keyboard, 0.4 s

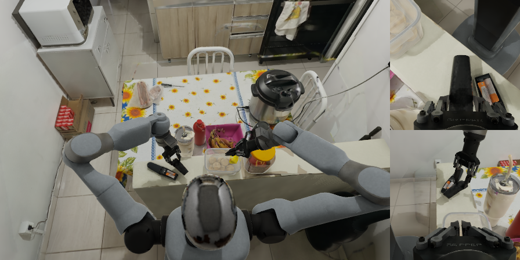R 131 1025 477, -74 67 2, 2 0 100, 5. L -121 1168 497, 21 95 -22, -72 0 -70, 43. Camera 1229, -2 86 51, 100 2 0

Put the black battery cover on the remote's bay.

R> x1 L> a14 w6 q4 x12
